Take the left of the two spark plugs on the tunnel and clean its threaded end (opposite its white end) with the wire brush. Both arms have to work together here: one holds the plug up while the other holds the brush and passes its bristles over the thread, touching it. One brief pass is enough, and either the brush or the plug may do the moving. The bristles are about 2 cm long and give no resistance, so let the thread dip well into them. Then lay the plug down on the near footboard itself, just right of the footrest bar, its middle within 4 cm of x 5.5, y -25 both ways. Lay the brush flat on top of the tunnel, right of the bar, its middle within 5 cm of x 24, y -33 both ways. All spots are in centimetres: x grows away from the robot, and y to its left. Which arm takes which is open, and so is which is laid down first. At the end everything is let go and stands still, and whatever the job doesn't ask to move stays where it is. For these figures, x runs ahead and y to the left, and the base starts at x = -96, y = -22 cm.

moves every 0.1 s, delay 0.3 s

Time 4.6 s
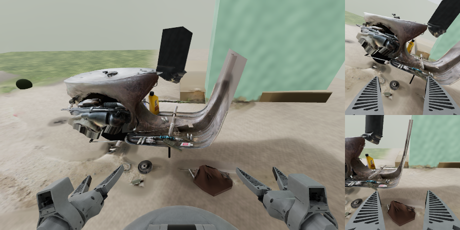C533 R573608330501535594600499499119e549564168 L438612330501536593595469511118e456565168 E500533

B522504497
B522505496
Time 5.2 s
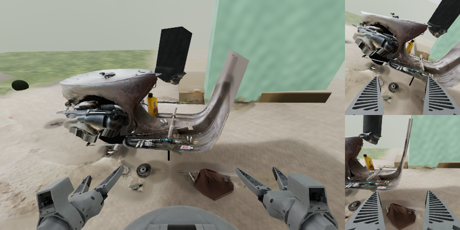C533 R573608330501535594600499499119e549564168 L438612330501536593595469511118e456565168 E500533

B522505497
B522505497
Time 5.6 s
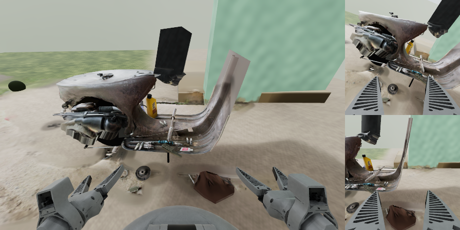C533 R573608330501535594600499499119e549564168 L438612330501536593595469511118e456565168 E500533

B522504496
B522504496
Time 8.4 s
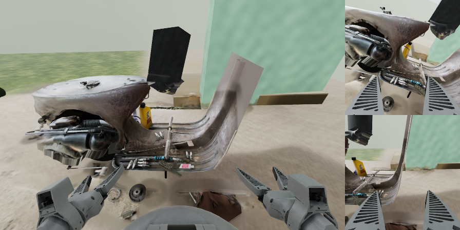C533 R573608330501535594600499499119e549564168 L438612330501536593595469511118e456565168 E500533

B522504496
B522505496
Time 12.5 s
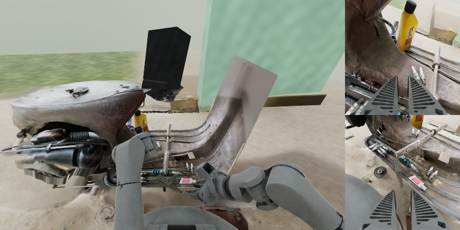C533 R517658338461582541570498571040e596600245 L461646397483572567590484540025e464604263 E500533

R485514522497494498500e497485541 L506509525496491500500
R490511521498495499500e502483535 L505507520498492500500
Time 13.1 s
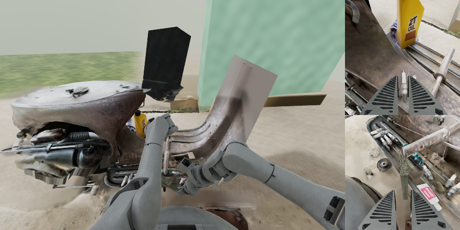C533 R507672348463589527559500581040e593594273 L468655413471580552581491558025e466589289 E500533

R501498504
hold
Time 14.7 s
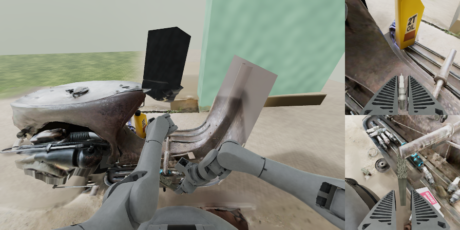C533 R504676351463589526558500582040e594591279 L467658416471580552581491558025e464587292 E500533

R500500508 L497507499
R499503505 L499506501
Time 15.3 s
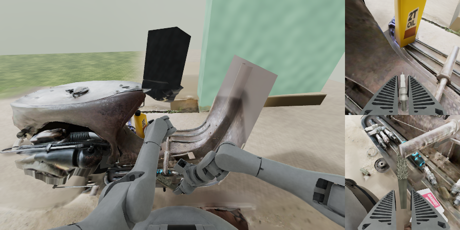C533 R503679352463589526558500581040e594589281 L467661416472581552581491557025e462588293 E500533

R498501502e503496504 L498504501
R499501502e503495505 L498504500
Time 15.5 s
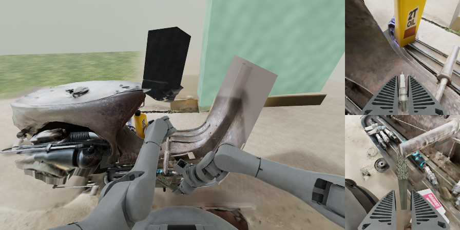C533 R503680352463589526558500581040e593589281 L467662417473581552581491557025e462587293 E500533

R500500500 L500500500
R500500500
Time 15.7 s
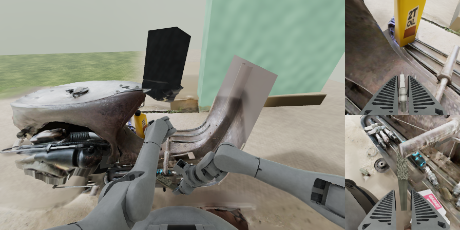C533 R502681352463589526558500582040e593589281 L467662417473581552581491557025e461587294 E500533

R499501498
hold
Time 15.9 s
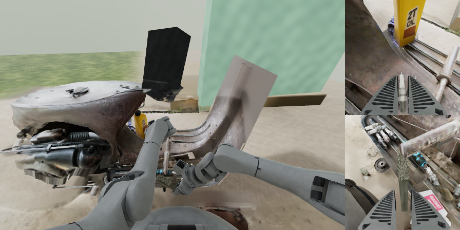C533 R502681352463589526558500582040e594588282 L467662417473581552581491557025e461587294 E500533

hold
hold
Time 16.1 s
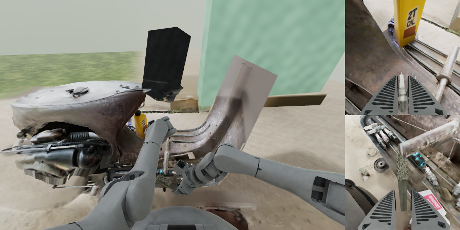C533 R503681352464589527558499581040e594588282 L467662417473581552581491557025e461587294 E500533

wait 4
R499500500500500500460 L500501500500500500475
R500500500500500500460 L500501500500500500475
R500500500500500500480 L500500500500500499485
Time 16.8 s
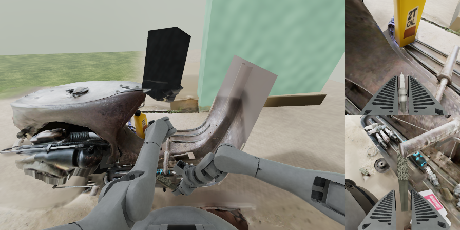C533 R502681352463589526558500582040e594588282 L467662417472581552582491557025e461587294 E500533

R500500500500500500481 L500500500500500499485
R500500500500500500481 L500501500500500500485
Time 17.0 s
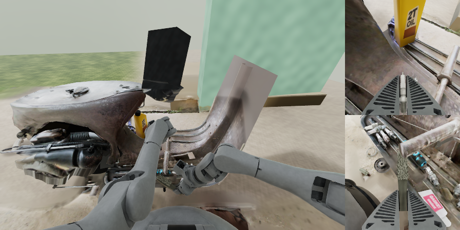C533 R502681352463589526558500582020e594588282 L467662417472581552582491557016e461587294 E500533

L500502500
hold
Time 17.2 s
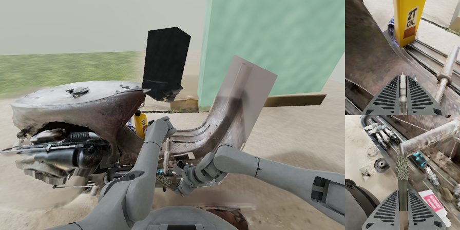C533 R502681352463589526558500582020e594588282 L467662417472581552582491557016e461587294 E500533

hold
hold
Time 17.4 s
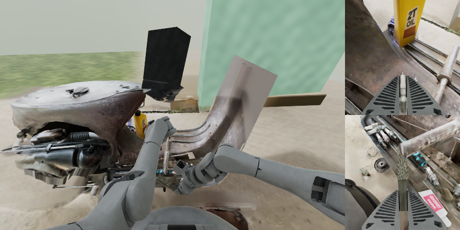C533 R502681352463589526558500582020e594588282 L467662417472581552582491557016e461587294 E500533

hold
R500498499 L500498500
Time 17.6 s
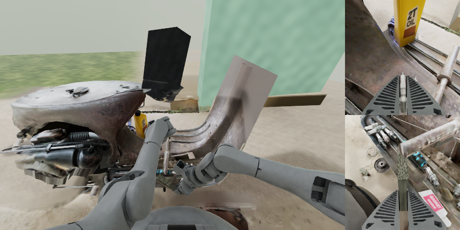C533 R502681352463589526558500582020e594588282 L467662417472581552582491557016e461587294 E500533

R501496499 L500496500
R504493498 L499489500
R506490498 L499484499
R507488495 L499479499
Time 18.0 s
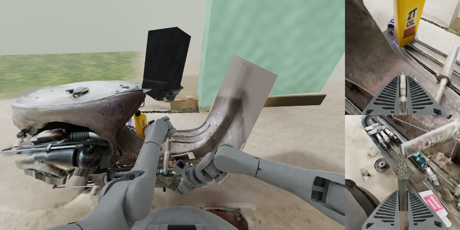C533 R502680352463589526558500582020e594588282 L467662417472581552582491557016e461587294 E500533

R507488491500500500490 L499477499
R507488484501499502490e520491493 L501478495501502498490
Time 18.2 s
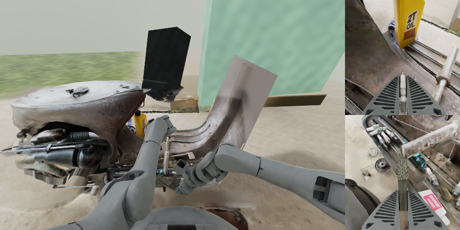C533 R503679351463589526558500582020e595588282 L466659417472580552582491557015e462587294 E500533

R507488479501498503490e526489488 L504478491502505498490
R508486479502498504490 L509486478503511497490
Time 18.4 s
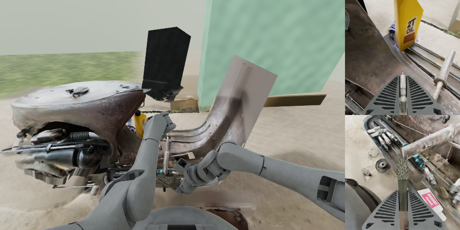C533 R503676350463589527558500582020e597587281 L466655417472580552582491557015e462587293 E500533

R507486478502497505490 L514490469505516496490
R508486485503497506490 L513495458506518496490
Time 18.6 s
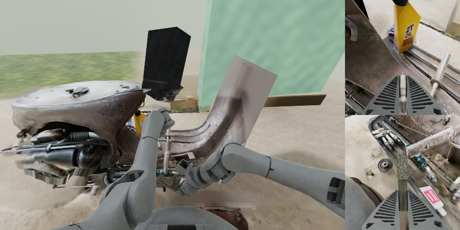C533 R504673346461588527556500583020e601586279 L466649417474580554583489555015e463589292 E500533

R510486496504497506490 L513498453506520496490
R511486502504496507490 L513500448506520497490
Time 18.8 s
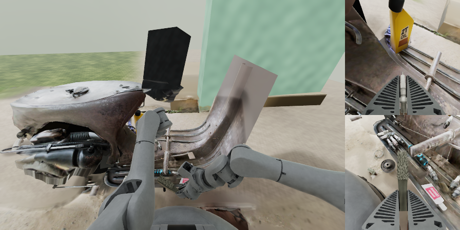C533 R505671342458587527555501584020e606583276 L469645413482578559587485546015e462593286 E500533

R512486506505495507490 L512499446506519497490
R512487507505496507490 L514499444505519497490
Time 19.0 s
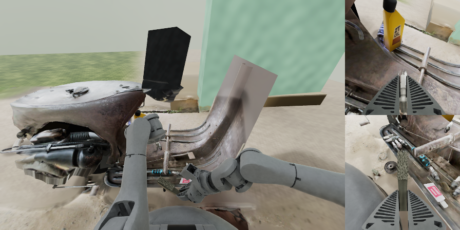C533 R507668339453584528553501585020e611580272 L473642406494575565592479533015e459600276 E500533

R511487507504496508490 L513499444506519497490
R510489505503496507490 L509500451505517498490e440500454
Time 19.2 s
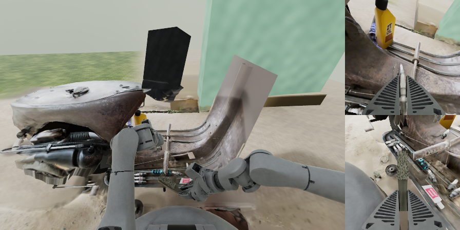C533 R508664340448580529550501587020e616577268 L477640396506572569595475518015e453605265 E500533

R511492505503497505490 L505502459504513499490e440492463
R507495504502498503490 L499502476502507500490
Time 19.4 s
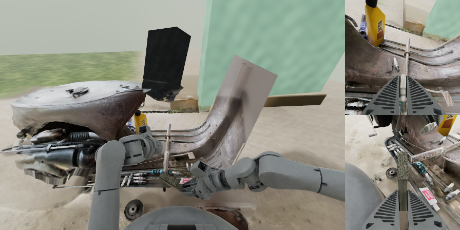C533 R510661342442576530547501589020e620573265 L481639386519568571596471503016e444607255 E500533

R505499502 L499503487501504501490
R502500501 L499501495e485495497
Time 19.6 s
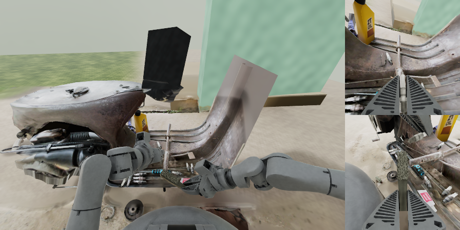C533 R511659343438573529544501590020e622571262 L484638377529565571594469490016e434607247 E500533

Re499504496 L499501498e490497499
Re499504496 L498501499
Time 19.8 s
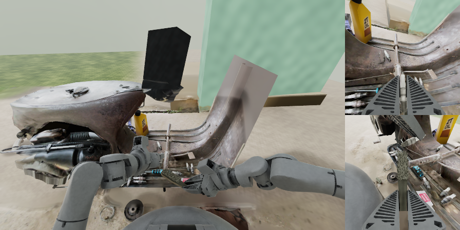C533 R513658343436571529543501590020e623570261 L484638372532564570594469486016e426606243 E500533

R501504497
R501503499
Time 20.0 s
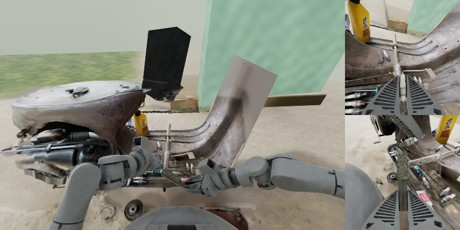C533 R513657344436571530543501590020e623570261 L484638372532563570594469484016e424605242 E500533

hold
hold
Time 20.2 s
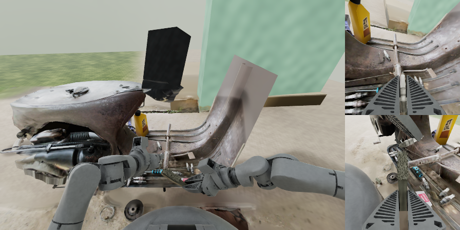C533 R513657343436571530543501590020e623571261 L484638372532563570594470484016e423605242 E500533

hold
hold
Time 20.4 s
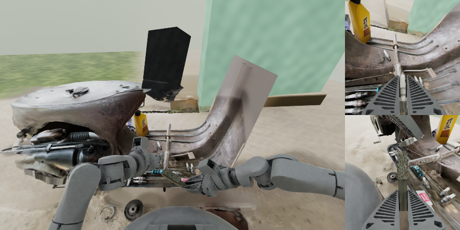C533 R513658343436571529543501590020e623571260 L484638372532563570594470485016e423605242 E500533

hold
hold
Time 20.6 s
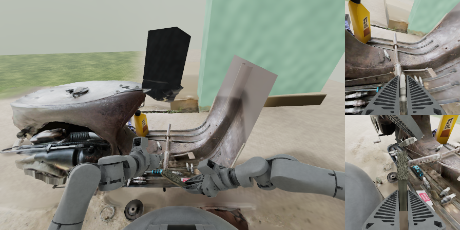C533 R513658343436571529543501590020e623571260 L484638372532563570594469485016e423605242 E500533

R494497503
R488494506501500500490
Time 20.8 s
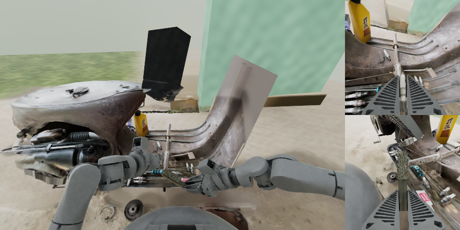C533 R513658343436571529543501590020e623571260 L484638371532563570594469485016e423605242 E500533

R481490511
R476488511
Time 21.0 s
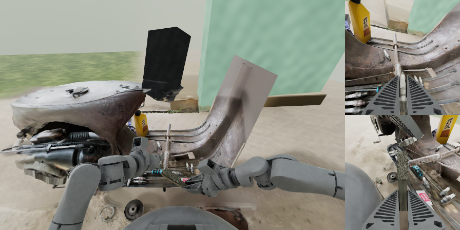C533 R513658343436571529543501590020e623571261 L484638371532563570594469485016e423605242 E500533

R474487511
R475488512
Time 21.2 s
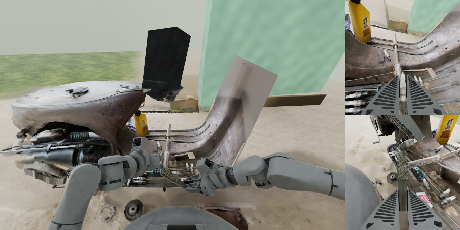C533 R510657345437571530543500590020e621572262 L484638371532563570594469485016e423605242 E500533

R478489511
R481491509
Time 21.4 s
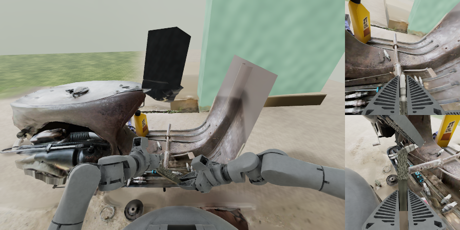C533 R506655347437571530543500591020e619575266 L484638371532563570594469485016e423605242 E500533

R489494505e492508504
R496497502e496505499
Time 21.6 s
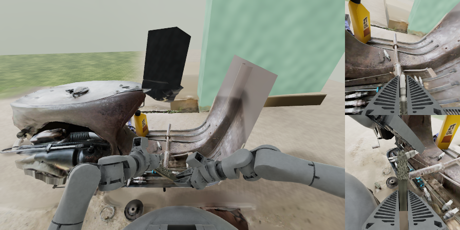C533 R501653349437571530543500591020e616577269 L484638371532563570594469485016e423605242 E500533

R506505493
R514506492
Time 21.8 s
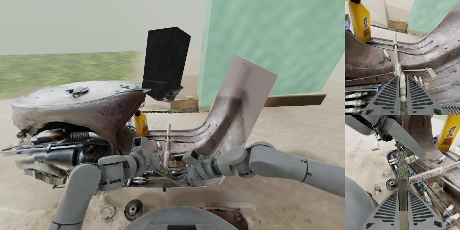C533 R498652351436571530543500590020e614578271 L484638371532563570594469485016e423605242 E500533

R520507490
R523508489
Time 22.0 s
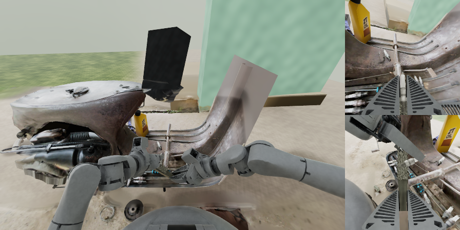C533 R498652351436571530543500590020e614579271 L484638371532563570594469485016e423605242 E500533

R525509488
R525510488
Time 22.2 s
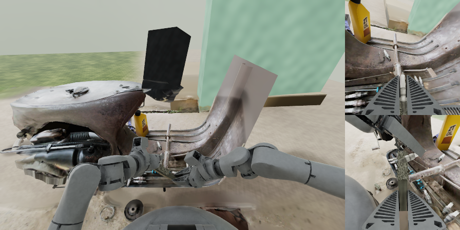C533 R501653349436571530543500590020e616577268 L484638371532563570594469485016e423605242 E500533

R520509490
R516509491
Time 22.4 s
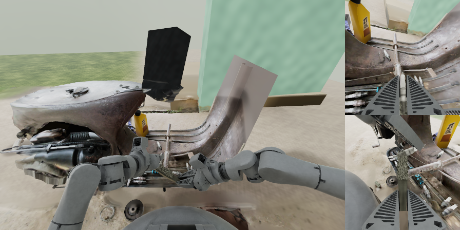C533 R506655347436571530543500590020e619575265 L484638371532563570594469485016e423605242 E500533

R509506494
R503503496
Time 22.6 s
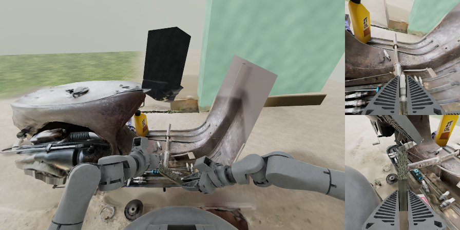C533 R511657345436571530543500590020e621573261 L484638371532563570594469485016e423605242 E500533

R499501497
R499501498
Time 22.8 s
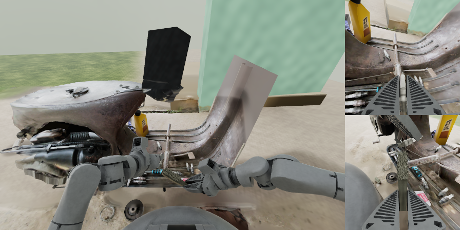C533 R514658344436571530543500590020e623572259 L484638372532563570594469485016e423605242 E500533

R499500498
R499500498
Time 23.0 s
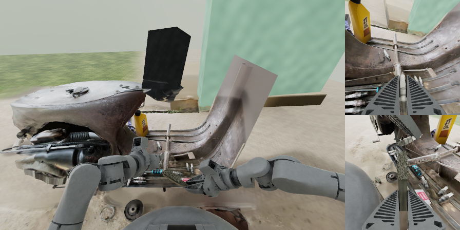C533 R514658344436571530543500590020e623571259 L484638372532563570594469485016e423605242 E500533

hold
hold
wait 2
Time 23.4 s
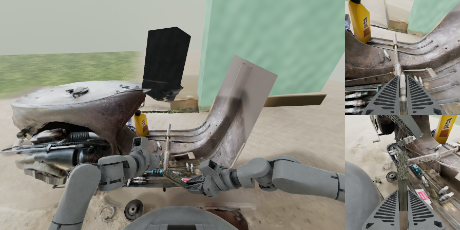C533 R514658343436571530543500590020e623571259 L484638371532563570594469485016e423605242 E500533

hold
R503496503500501499490 L501501498
R505491506499503499490 L501501496499499500490
R511482514498505497490 L502502491498498501490
R515474521497507495490 L504502486498498501490e494498495
R516471528497508494490 L508504483498497501490e492497494
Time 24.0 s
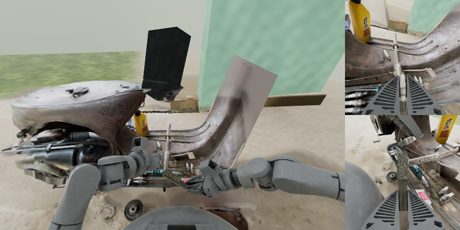C533 R514658343437571530543500590020e623571259 L484638371532563570594469485016e424605242 E500533

R515472532497508494490 L503508485498496503490
R508478546497508494490e476514538 L514512484496496503490
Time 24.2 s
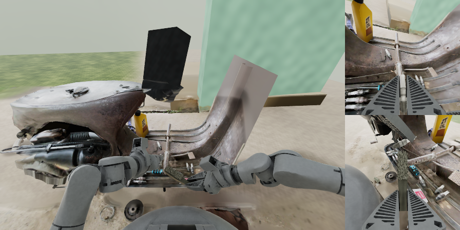C533 R517654346440573531547501588020e624569261 L484638369530565570594470487016e425605241 E500533

R504484559496508494490e464519549 L522515484495494503490
R496491563495509495490 L528518485495493503490
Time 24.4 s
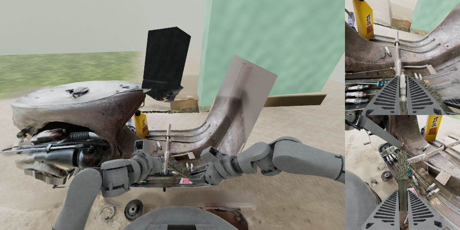C533 R520649351445577532552502585020e622569266 L485639366527566570595471490016e424605240 E500533

R493490570496509495490 L529521485495492503490
R491492569496508495490 L526525489495492504490
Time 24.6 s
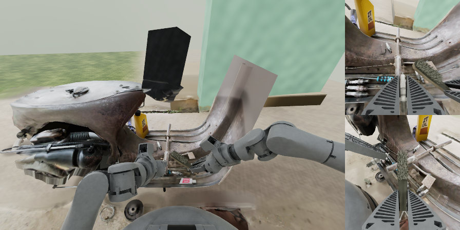C533 R523645362451580534557501582020e618571274 L488642363523569569596474494016e428606239 E500533

R492492569497507495490 L522529492494492504490e548503495
R492499555497506496490 L516534499494491504490e548501497
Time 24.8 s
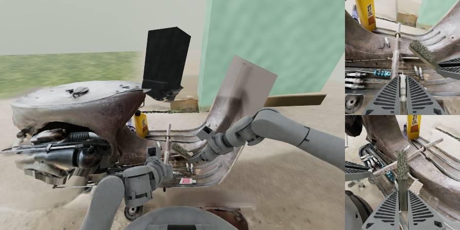C533 R523644375456583534563501578020e609573285 L494646359518572568597476500016e435608238 E500533

R493505544498506497490 L519539499493492502490
R495515530498504498490 L511537507495493502490
